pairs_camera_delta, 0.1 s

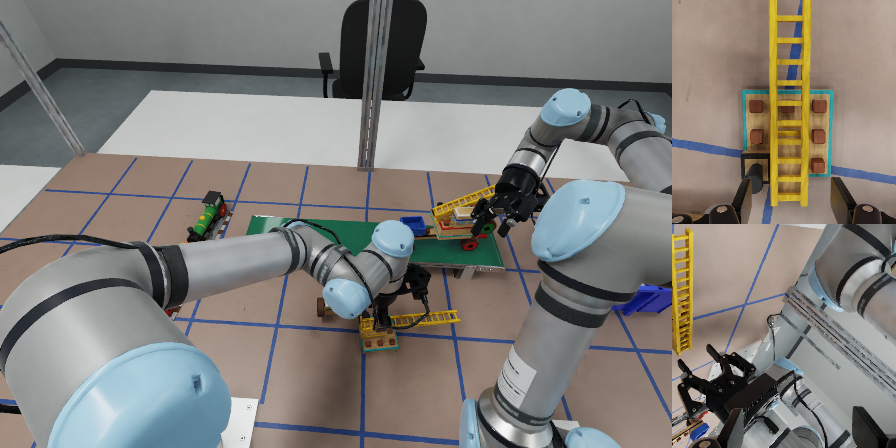R 337 21 772, -57 78 -26, 40 -1 -92, 72. L 97 228 859, -3 67 74, 11 74 -67, 57. Camera 897, 1 -67 -74

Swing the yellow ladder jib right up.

R: position x=+0 y=+0 z=+0 rotation rx=+0.0 ry=+0.0 rz=+0.0 grip=-1 | L: position x=+1 y=-8 z=-9 rotation rx=+0.4 ry=+0.0 rz=+0.0 grip=+15
